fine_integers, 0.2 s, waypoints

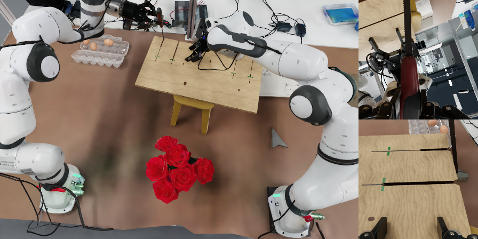R 620 -6 257, 11 63 -77, 98 -18 0, 71. L 683 140 396, -11 -98 -17, 93 -17 34, 30. Camera -206 -18 1196, 44 3 -90, 9 -100 2
61958,-581,25723,-19973,-16716,-7186,7066,68333,13986,39602,15722,9729,-9597,2956

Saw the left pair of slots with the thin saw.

62105,-396,24317,-19836,-16719,-7188,7033,66539,14216,41331,15387,10092,-10039,16
